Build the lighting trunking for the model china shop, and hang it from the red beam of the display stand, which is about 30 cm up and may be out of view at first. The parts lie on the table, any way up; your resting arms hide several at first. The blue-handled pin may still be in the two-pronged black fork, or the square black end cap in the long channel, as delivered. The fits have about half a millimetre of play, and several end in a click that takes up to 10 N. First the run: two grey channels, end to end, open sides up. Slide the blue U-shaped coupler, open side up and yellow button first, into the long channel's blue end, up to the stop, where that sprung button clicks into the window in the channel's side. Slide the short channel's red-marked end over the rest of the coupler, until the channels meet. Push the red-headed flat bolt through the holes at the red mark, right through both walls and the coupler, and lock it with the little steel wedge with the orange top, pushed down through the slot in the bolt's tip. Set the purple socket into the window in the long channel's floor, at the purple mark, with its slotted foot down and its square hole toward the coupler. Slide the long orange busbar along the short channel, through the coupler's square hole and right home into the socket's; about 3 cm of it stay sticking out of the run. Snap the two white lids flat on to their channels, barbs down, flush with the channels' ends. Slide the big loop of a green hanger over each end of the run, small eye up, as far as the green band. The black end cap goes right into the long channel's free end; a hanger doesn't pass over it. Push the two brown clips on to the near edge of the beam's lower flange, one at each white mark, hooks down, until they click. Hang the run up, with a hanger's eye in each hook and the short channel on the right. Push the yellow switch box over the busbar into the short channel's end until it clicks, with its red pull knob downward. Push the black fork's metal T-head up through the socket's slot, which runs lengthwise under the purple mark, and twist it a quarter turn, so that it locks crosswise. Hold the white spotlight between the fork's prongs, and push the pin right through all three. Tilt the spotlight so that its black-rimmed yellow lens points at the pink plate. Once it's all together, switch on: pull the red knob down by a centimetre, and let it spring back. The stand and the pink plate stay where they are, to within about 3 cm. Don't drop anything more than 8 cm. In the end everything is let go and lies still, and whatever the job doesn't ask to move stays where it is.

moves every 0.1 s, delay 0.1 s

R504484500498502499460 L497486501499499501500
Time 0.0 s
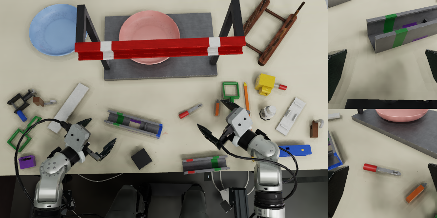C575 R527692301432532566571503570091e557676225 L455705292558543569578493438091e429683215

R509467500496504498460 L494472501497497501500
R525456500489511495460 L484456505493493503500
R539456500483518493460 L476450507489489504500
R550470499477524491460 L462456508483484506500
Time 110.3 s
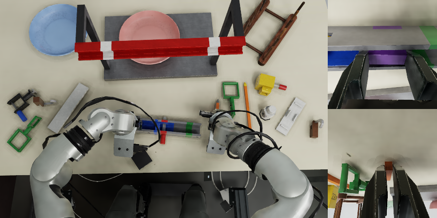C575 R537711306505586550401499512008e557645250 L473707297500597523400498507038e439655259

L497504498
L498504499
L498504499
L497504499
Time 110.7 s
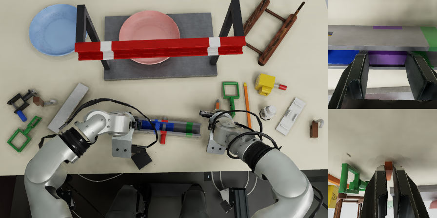C575 R537711306505586550401499512008e557645250 L473707297503597524400501508038e437654258

L497504498
L497504498
L498503499
L498503499
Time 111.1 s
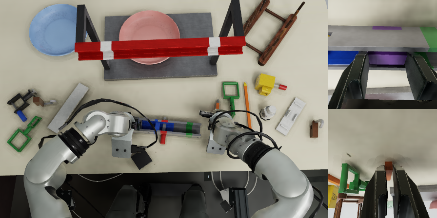C575 R537711306505586550401499512008e557645250 L473708297503597524400501508038e437654258

L498503499
L498502499
L498502499499500501516
L498502499499500501516
L498502499499500501514
hold
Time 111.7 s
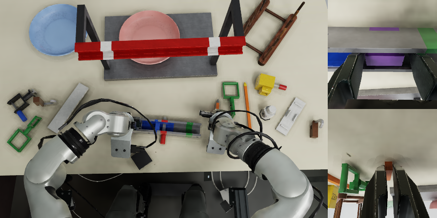C575 R537711306505586550401499512008e557645250 L472708297502597524400500508052e437654258

hold
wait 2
R500494500
R500487500
R495482501499504504493
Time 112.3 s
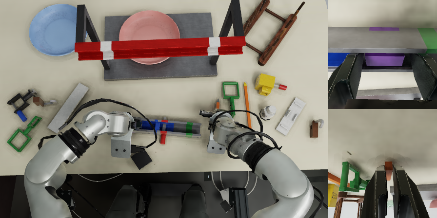C575 R538709306506586550401499512008e557644250 L472708297502597524400500507052e437655258

R488482503499507509493
R481484506498514516493
R476485509497519520493
R470486511495525526493
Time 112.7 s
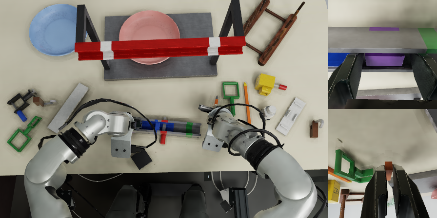C575 R533704308500588548404486526008e557643251 L472708297502597524400500507052e437655258

R468487510493528530493
R469488507490529532493
R471490503487529532493
R471490500483527532493
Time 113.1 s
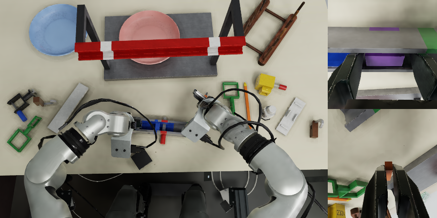C575 R522701310484590541428461557008e554645253 L472708297502597524400500507052e437655258

R472489497481525532493
R472489494479523533493
R471488492478521533493
R472486490477519533493
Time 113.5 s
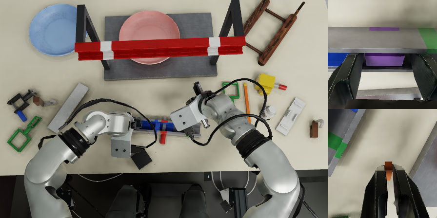C575 R512699307460588528464457583008e552648254 L472708297502597524400500507052e437655258

R472484489476517534493
R473482487476514534493
R473479487475512535493
R477479488478510532493
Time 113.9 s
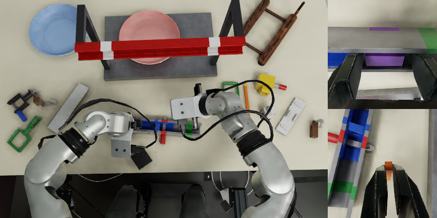C575 R504695303433573514495476597008e552652253 L472708297502597524400500507052e437655258

R479481489480509530493
R484491491485507523493
R486500493488504518493
R491501497494502511493
